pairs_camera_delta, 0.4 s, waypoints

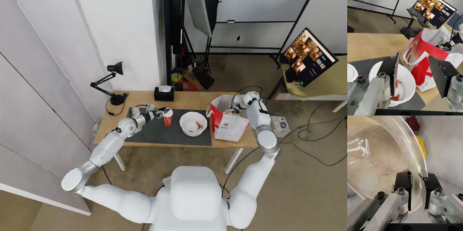R 498 -32 1299, -5 25 97, 37 -90 25, 13. L -45 -44 1045, 75 -34 57, 65 23 -73, 40. Camera 1179, 0 -63 -78

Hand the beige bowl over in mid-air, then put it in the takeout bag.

R: position x=+0 y=+9 z=+13 rotation rx=-0.8 ry=+0.2 rz=-1.0 grip=-4 | L: position x=+0 y=+0 z=+0 rotation rx=+0.0 ry=-0.1 rz=+0.1 grip=+1
